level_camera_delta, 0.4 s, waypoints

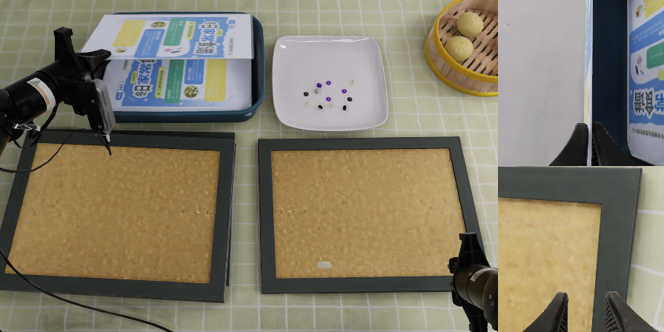R 342 791 165, 10 93 35, 8 34 -94, 20. L -248 674 511, 47 42 78, 0 88 -47, 1. Camera 866, 0 91 41, 100 0 0

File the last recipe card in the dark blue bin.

R500500500500500500499 L500499504501500499499
